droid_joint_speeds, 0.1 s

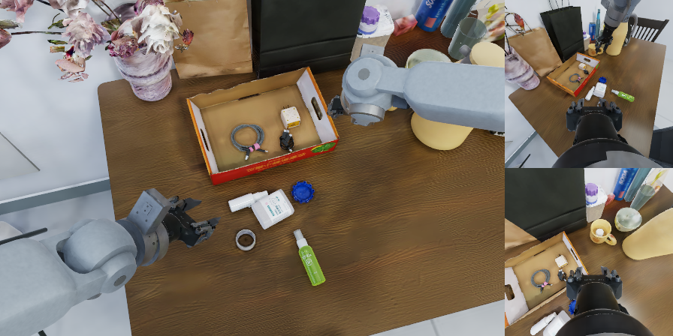R joints 19 51 -82 87 154 -5 63, 571 -245 121, 29 -16 -94, -47 -88 1, 58. L joints 130 32 -56 -123 -86 11 -5, 408 107 191, 37 -53 -77, -82 -57 0, 49. Camera 103 96 1047, 40 -10 -91, -24 -97 0

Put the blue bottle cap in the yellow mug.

[-0.44, 0.13, 0.46, 0.47, -0.15, 0.63, 0.57, 0.42, 0.00, 0.00, 0.00, 0.00, 0.00, 0.00, 0.00, 0.51]
